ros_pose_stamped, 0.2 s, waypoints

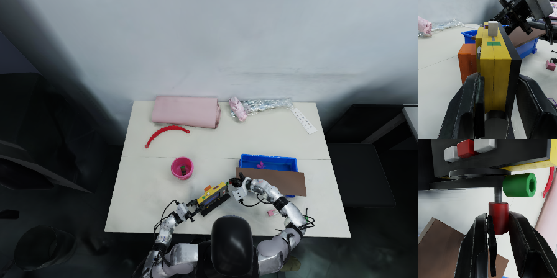R 324 -39 119, 31 68 -66, 56 43 71, 16. L 215 109 131, 61 -80 -1, -79 -60 8, 28. Camera 15 51 1146, 47 3 -88, 4 -100 -1
right_pose: {position: {x: 0.3243, y: -0.0394, z: 0.1191}, orientation: {x: 0.340, y: 0.846, z: 0.410, w: 0.018}}
right_gripper: {position: 0.0159}
left_pose: {position: {x: 0.2151, y: 0.1093, z: 0.1307}, orientation: {x: 0.648, y: -0.291, z: 0.618, w: 0.337}}
left_gripper: {position: 0.0279}

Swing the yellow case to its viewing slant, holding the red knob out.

right_pose: {position: {x: 0.3254, y: -0.0413, z: 0.1202}, orientation: {x: 0.340, y: 0.847, z: 0.409, w: 0.024}}
right_gripper: {position: 0.0000}
left_pose: {position: {x: 0.2204, y: 0.1131, z: 0.1304}, orientation: {x: 0.670, y: -0.225, z: 0.582, w: 0.402}}
left_gripper: {position: 0.0168}
